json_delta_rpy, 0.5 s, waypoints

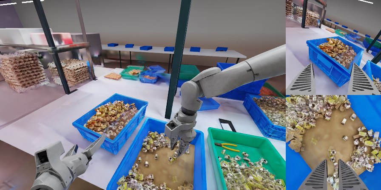R 234 -135 71, -4 6 -100, 86 52 0, 35. L 212 261 165, 92 0 -38, 13 -94 32, 119. Base. Camera -119 26 594, 87 0 -50, 0 -100 0

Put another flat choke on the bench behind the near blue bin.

{"right": {"position": {"x": -2.0, "y": 0.0, "z": -2.0}, "grip": 0.30}, "left": {"position": {"x": -0.1, "y": 0.0, "z": 0.1}}, "base": {"forward": -0.7, "left": -0.1, "turn_left": -0.1}}
